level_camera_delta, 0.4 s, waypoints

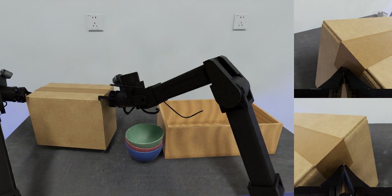R -148 315 753, -62 32 71, 78 32 53, 0. L -460 313 789, 69 34 64, 72 -25 -65, 0. Camera 521, 0 38 93, 100 0 0

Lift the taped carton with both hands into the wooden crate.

R508411508500483501500 L520407485502491496500
